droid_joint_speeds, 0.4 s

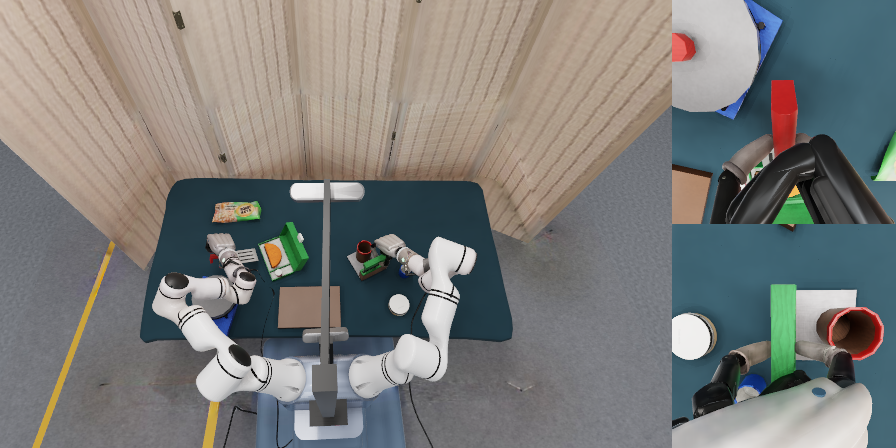R joints 77 -64 -28 -97 -56 48 13, 420 -204 109, -16 22 -96, 90 43 -5, 21, tips 14 95 117, 4 118 150, -8 78 94, -25 81 77, -43 76 77. L joints -53 -74 -26 -103 -10 81 85, 450 366 134, 4 -4 -100, 95 30 3, 18, tips 17 96 114, 44 113 140, 34 76 79, 51 74 70, 61 80 51. Camera -149 -3 1396, 49 -3 -87, -5 -100 1

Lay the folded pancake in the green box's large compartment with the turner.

[-0.05, -0.10, 0.01, 0.07, 0.03, 0.03, -0.03, 1.00, 0.000, 0.000, 0.000, 0.000, 0.000, 0.000, 0.000, 0.000, 0.000, 0.000, 0.000, 0.000, 0.000, 0.000, 0.000, 0.00, 0.00, 0.00, 0.00, 0.00, 0.00, 0.00, 1.00, 0.000, 0.000, 0.000, 0.000, 0.000, 0.000, 0.000, 0.000, 0.000, 0.000, 0.000, 0.000, 0.000, 0.000, 0.000]
